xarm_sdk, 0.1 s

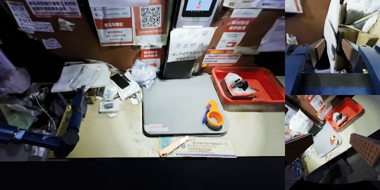R 248 -508 540, 57 -1 -82, -52 -78 -36, 75. L 519 329 149, 95 16 -27, -26 -5 -96, 41. Base. Head 0 53. Camera 23 1 760, 60 -1 -80, -1 -100 0
right.set_servo_cartesian([248.5, -507.8, 539.6, -156.6, -26.7, -44.8])
right.set_gripper_position(846)
left.set_servo_cartesian([518.6, 328.7, 149.2, -105.4, -0.2, -80.6])
left.set_gripper_position(462)
base.move(0.0, 0.0, 0.0)
head.move(0.0, 52.9)

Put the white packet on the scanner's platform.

right.set_servo_cartesian([248.6, -507.8, 539.7, -156.6, -26.8, -44.9])
left.set_servo_cartesian([520.6, 328.9, 149.4, -105.4, -0.2, -80.6])
left.set_gripper_position(473)
